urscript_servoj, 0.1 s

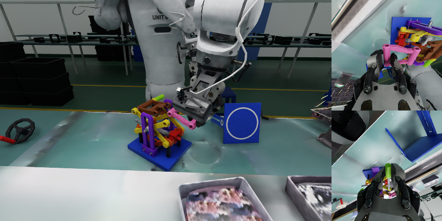R joints -134 110 148 -96 -10 -27 32, 272 161 168, 15 19 -97, 55 80 25, 15. L joints -33 -83 55 -65 -57 -7 -61, 490 102 171, -8 -11 -99, -56 -82 13, 18. Camera 844 18 394, -87 0 -49, 0 100 0
servoj([-2.3390, 1.9239, 2.5809, -1.6796, -0.1664, -0.4775, 0.5575]) # right
rq_move(224) # right
servoj([-0.5741, -1.4571, 0.9541, -1.1372, -0.9865, -0.1256, -1.0643]) # left
rq_move(217) # left

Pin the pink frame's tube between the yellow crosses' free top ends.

servoj([-2.4044, 1.8971, 2.5951, -1.6670, -0.1899, -0.4742, 0.5914]) # right
rq_move(255) # right
servoj([-0.5696, -1.4673, 0.9469, -1.1473, -0.9851, -0.1243, -1.0495]) # left
rq_move(255) # left
